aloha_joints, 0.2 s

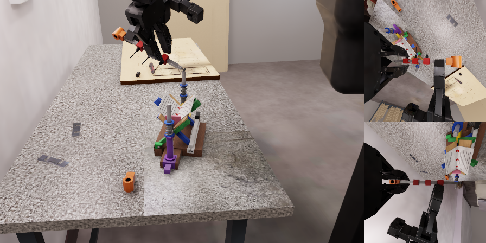R joints -113 -54 127 -98 23 -20 -3, 548 -82 292, 44 76 -48, -8 56 82, 10. L joints -95 21 -90 -63 159 75 42, 443 -27 267, -16 -45 -88, -44 -76 47, 28. Camera 242 755 499, 16 -86 -48, -98 -18 0
[-1.666, 0.374, -1.579, -1.093, 2.775, 1.310, 0.735, 0.27, -1.978, -0.942, 2.221, -1.702, 0.402, -0.353, -0.060, 0.10]

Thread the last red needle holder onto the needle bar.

[-1.700, 0.378, -1.593, -1.070, 2.818, 1.342, 0.749, 0.28, -1.978, -0.942, 2.221, -1.702, 0.402, -0.353, -0.060, 0.00]
